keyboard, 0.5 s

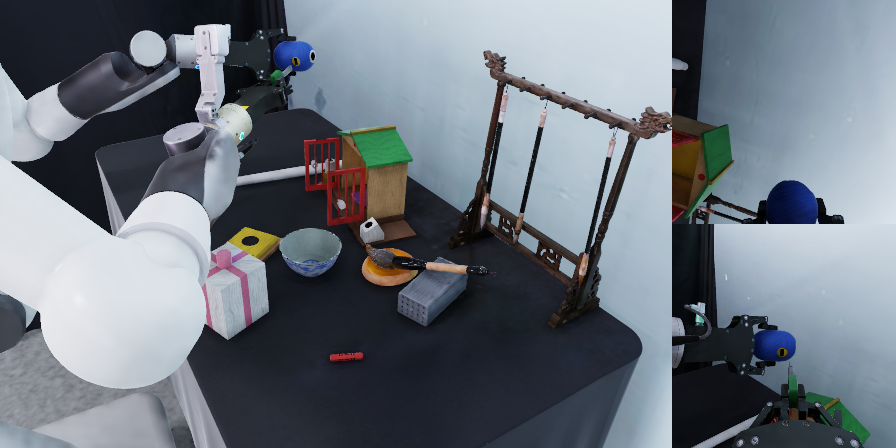R -103 305 926, 38 -12 92, 91 -15 -40, 9. L -93 294 1054, 93 14 35, 2 -95 31, 56. Camera 621, 0 54 84, 100 0 0

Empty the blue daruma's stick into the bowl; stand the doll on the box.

R> d1 r3 w10 x9 L> a1 r6 w1 k2 q1 l1 x10
